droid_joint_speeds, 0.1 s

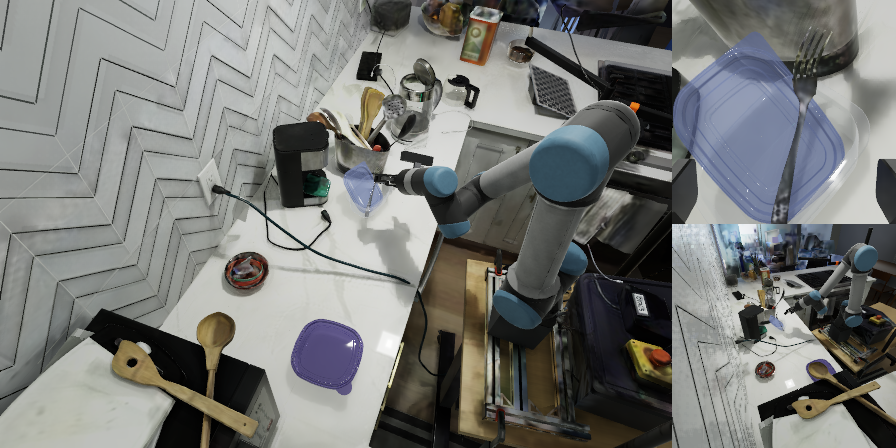R joints -206 -81 141 -196 -101 39, 492 -146 165, 55 -49 -68, -83 -45 -34, 85. Camera 314 770 1093, 23 -59 -78, -93 -37 1

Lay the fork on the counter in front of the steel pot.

[-0.03, 0.59, -0.01, -0.95, -0.04, 0.08, 0.00]
